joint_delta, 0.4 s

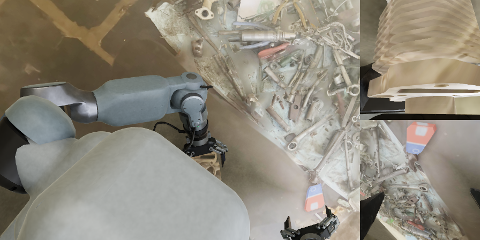R joints -64 9 -41 115 -155 13 -24, 245 -306 150, 54 18 -82, -76 52 -38, 101. L joints 56 -68 16 -77 -150 16 -70, 177 -26 46, -40 -53 -75, 78 -62 2, 101. Camera 78 -5 1373, 13 10 -99, 60 -80 0

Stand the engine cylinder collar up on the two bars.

R500500500500500500500501 L494547474424461467440501
